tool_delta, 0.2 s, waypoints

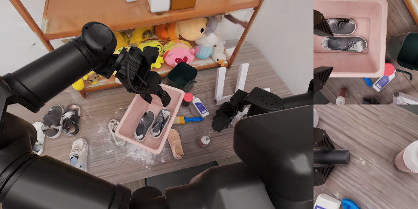R 349 762 282, 15 99 -3, -71 12 70, 29. L 4 532 291, 24 97 1, 90 -22 -37, 62. Camera 781, 0 88 47, 100 0 0

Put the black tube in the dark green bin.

R499500501501500500471 L500500499500500500501
